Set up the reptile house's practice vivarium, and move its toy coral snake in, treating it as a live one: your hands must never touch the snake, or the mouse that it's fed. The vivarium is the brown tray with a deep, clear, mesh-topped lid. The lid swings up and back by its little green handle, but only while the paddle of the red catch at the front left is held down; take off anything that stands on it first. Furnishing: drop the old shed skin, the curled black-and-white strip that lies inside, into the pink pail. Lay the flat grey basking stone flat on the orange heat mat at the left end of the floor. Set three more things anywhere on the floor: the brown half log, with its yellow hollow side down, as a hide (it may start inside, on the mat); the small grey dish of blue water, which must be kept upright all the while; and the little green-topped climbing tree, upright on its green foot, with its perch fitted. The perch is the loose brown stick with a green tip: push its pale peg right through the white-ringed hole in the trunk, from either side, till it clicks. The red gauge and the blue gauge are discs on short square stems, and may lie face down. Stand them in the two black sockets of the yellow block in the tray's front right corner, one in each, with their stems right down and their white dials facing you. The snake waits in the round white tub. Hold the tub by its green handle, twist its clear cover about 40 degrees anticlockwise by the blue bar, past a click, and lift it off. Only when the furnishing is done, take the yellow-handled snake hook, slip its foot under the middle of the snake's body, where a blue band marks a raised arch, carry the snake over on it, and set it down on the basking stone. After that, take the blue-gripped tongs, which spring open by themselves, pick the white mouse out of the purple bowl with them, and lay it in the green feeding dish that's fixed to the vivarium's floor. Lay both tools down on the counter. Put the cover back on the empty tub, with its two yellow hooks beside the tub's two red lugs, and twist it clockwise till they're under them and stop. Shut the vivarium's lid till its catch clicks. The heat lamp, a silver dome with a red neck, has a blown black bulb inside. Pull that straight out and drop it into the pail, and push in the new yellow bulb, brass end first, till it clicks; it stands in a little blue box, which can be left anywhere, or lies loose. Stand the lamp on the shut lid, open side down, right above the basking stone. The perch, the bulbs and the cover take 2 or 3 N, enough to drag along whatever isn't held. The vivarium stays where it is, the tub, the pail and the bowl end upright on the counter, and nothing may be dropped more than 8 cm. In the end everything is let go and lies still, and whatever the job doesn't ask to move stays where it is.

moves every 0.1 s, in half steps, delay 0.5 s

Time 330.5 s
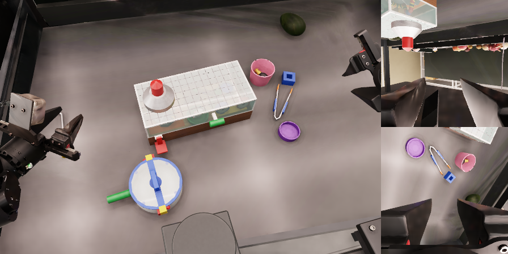C561 R578611335487585551447450569035 L439621324535533588407498538047

hold
hold
hold
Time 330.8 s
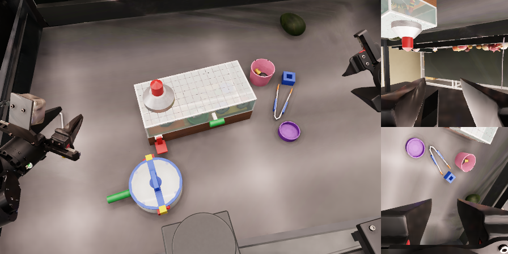C561 R578611335487585551447450569035 L439621324535533588407498537047

done
